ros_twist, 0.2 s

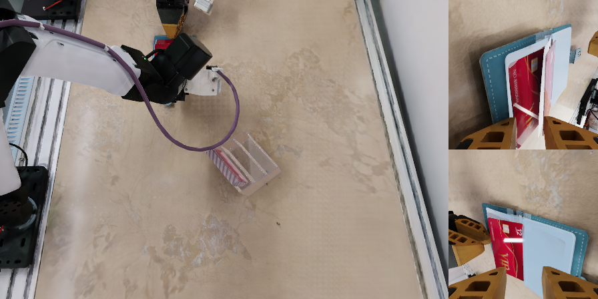R 301 8 51, 7 73 -68, -9 -68 -73, 24. L 277 135 31, -8 -78 -62, -6 -61 79, 16. Camera 382 -537 753, 2 44 -90, 100 -3 1

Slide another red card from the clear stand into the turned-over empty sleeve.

right_twist: {linear: {x: 0.000, y: 0.000, z: 0.000}, angular: {x: 0.00, y: 0.00, z: 0.00}}
right_gripper: {position: 0.023}
left_twist: {linear: {x: -0.003, y: -0.009, z: 0.014}, angular: {x: 0.00, y: 0.00, z: 0.00}}
left_gripper: {position: 0.016}
